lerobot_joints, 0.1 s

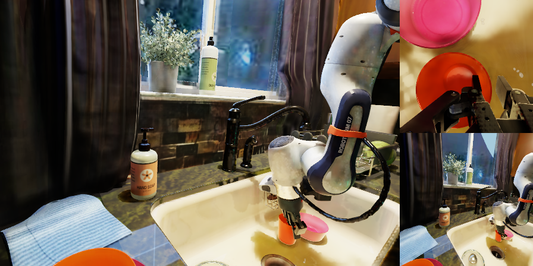R joints 8 37 -6 -133 -46 159 -15, 437 -13 62, -8 -32 -94, -88 46 -9, 26. Camera 107 596 509, 84 -51 -20, -51 -86 7
{"j1.pos": 8.3, "j2.pos": 36.9, "j3.pos": -6.2, "j4.pos": -133.4, "j5.pos": -46.2, "j6.pos": 158.7, "j7.pos": -14.7, "grip.pos": 29}

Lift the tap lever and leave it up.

{"j1.pos": 7.0, "j2.pos": 30.1, "j3.pos": -3.9, "j4.pos": -136.6, "j5.pos": -43.3, "j6.pos": 154.9, "j7.pos": -17.5, "grip.pos": 68}
